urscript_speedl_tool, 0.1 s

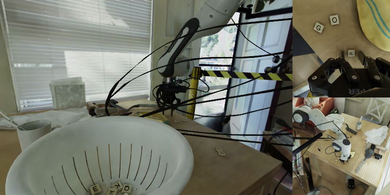R 128 277 778, 0 100 0, -100 0 5, 44. Camera 291, 0 23 97, 100 -2 0

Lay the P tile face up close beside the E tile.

speedl(in_tool([0.001, 0.000, -0.004, 0.00, 0.00, 0.00]), a=5)
rq_move(140)
